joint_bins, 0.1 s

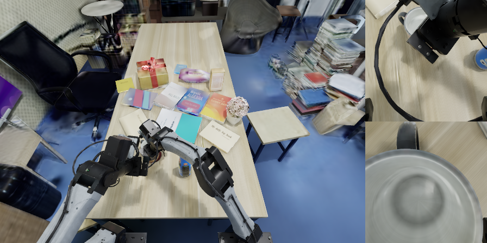R joints 45 132 112 -44 1 1, 391 142 77, 32 30 -90, 70 -72 1, 97. L joints -21 57 63 -61 -7 -11, 244 178 238, 58 -10 -81, -14 -99 2, 98. Camera -83 -16 877, 63 1 -78, 0 -100 -2

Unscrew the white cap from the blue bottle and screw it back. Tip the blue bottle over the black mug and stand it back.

122 120 131 117 128 134 254 98 125 108 150 105 110 255
